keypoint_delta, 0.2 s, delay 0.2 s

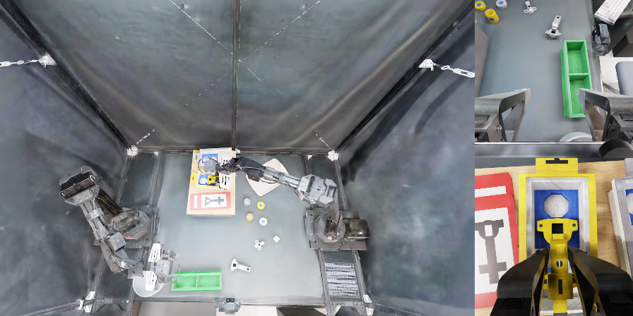R -77 979 372, -53 85 4, 5 -1 100, 18. L -220 955 -6, 61 80 0, -1 1 -100, 62. Camera 1135, 2 90 44, 100 -3 0

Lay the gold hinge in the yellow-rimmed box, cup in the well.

R499504500503501518501502482 L500500500500500496500500505
